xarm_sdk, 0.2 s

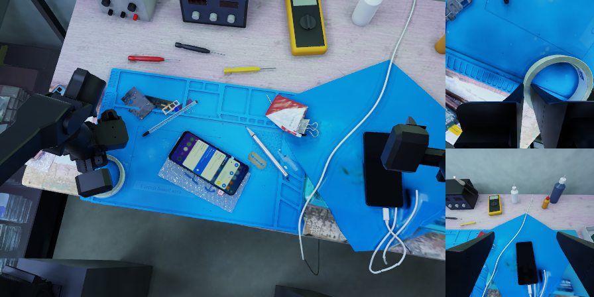R 352 -310 290, 78 1 -63, 1 -100 -1, 86. L 293 264 26, 1 0 -100, -91 -42 -1, 7. Camera 121 -26 848, 27 4 -96, 15 -99 0
right.set_servo_cartesian([352.4, -309.8, 289.5, -179.1, -51.3, -0.3])
right.set_gripper_position(850)
left.set_servo_cartesian([293.2, 264.3, 25.9, -179.5, -0.1, -65.0])
left.set_gripper_position(65)

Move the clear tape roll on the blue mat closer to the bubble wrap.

left.set_servo_cartesian([293.5, 264.3, 38.4, -179.2, -0.3, -65.1])
left.set_gripper_position(0)
